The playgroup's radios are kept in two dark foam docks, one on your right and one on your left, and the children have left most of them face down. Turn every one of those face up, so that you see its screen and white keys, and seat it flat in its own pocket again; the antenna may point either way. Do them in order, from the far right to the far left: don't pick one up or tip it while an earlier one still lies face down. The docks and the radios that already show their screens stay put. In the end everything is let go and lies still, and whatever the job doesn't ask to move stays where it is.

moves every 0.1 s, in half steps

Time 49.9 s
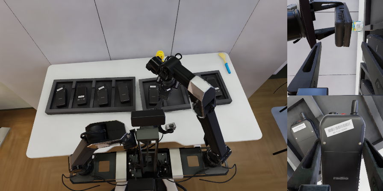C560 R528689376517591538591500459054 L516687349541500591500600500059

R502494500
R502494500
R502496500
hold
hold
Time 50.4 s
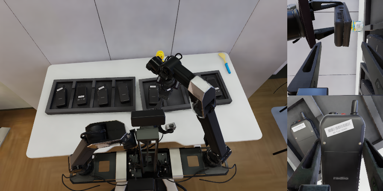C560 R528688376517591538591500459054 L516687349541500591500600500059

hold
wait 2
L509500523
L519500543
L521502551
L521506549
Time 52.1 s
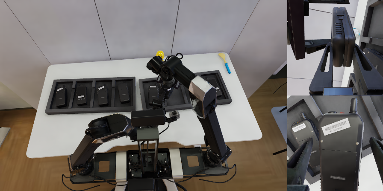C560 R528688376517591539591501459081 L520686360540502592527595486027

L500482500460500401490
L500488500458500399490
L500488500458500399490
L500486500458498397490
L500488500458498397490
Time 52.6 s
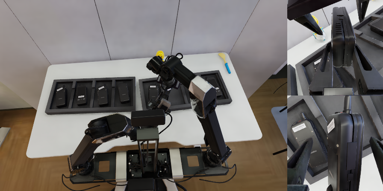C560 R528688376517591538591500459081 L521686360540502592589523460027

L502486500460500399490
L500486500460500399490
L500488500458500399490
L498490502458498397490
L498490502458498399490
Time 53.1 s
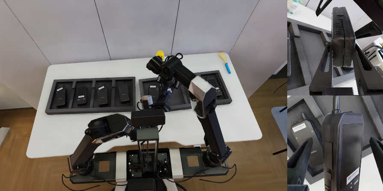C560 R528688376517591538591500459081 L521685360541501591564428473027

L498490502458500401490
L498492502458500403490
R500500500500500500460 L498492502469498426490
R500500500500500500460 L498492500479498449490
R500500500500500500460 L498490500490500471490
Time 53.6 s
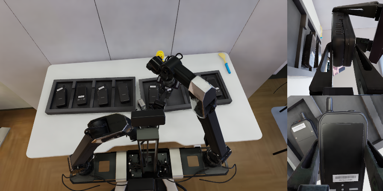C560 R528688376517591538592500460055 L521686360540502592505400500027

R500500500500502500460 L500490500499502490490
R500498500500502500460 L500486500501500492490
R500498502502502500460 L500486500500500494490
L500498498500500494534
L498512496500500494534
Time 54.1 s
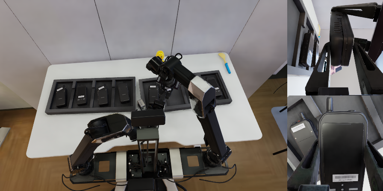C560 R528688376517591538591500459055 L521684360540500592500400500042

R509510515500488500490 L488514475500500500527
R522522525500478500490 L477520454496500506508
R534536530500476500490 L466508440492502507500
R538542528500474500490 L456494437488502505500
R527532516498482500490 L465492458492502505500
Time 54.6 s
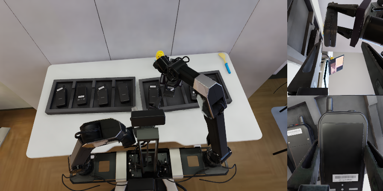C560 R531696382508591541598501479055 L513686350539506592501400506059

R525538514498480498490 L460490469494502506500
R521546519500470500490 L448496475492500507500
R521536511500482500490 L461496479494500506500
R520534505498486500490 L473492488496502504500
R510532507500480500490 L478500495496502506500
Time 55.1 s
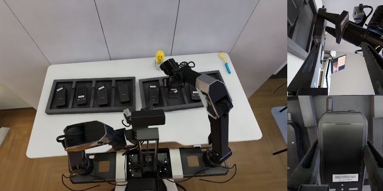C560 R533705385499591542600500501055 L505684346539512591504401511059

R514534507500482500490 L476500496496500506500
R514526503500488500490 L484500497
R510518503 L492502499
R506514502502496500490 L496506500
R506514502 L498508498
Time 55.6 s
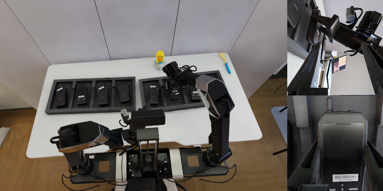C560 R534711386496591542600500510055 L502683346539513591504401512059

R508514501500496500490 L498508500
R506514502 L498508500
R506514502500498500490 L500506500
R506514502 L500504500
R506512500498498500517
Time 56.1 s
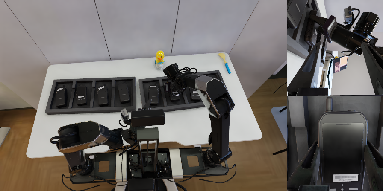C560 R535714386494591542599501512056 L502684346539514591506401513059

R506506500498500500517
R506502502500500500513
R506504500
R506502500
R506502498
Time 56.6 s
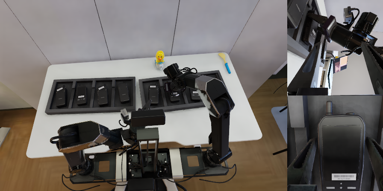C560 R535715386494590543599501513070 L502684346539514591506401513059

R504502500
hold
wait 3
R500476500
R500450498
R472426494504504500500
